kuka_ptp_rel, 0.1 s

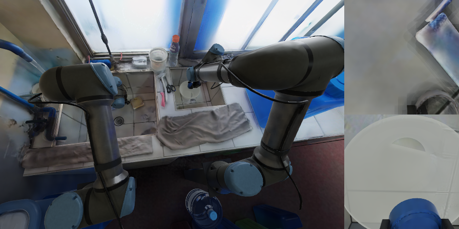R joints -84 -128 -103 -39 107 94, 613 -291 246, -4 27 -96, -100 -4 3, 45. L joints -86 -157 -93 -18 91 -126, 652 221 15, 5 4 -100, 76 64 7, 4. Camera 73 -2 1049, 37 -14 -92, -16 -98 8

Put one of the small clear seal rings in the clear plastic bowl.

R: PTP_REL {A1 -0.05, A2 -0.24, A3 0.12, A4 0.07, A5 0.04, A6 0.22}
R: GRIP(5.9)
L: GRIP(0.0)
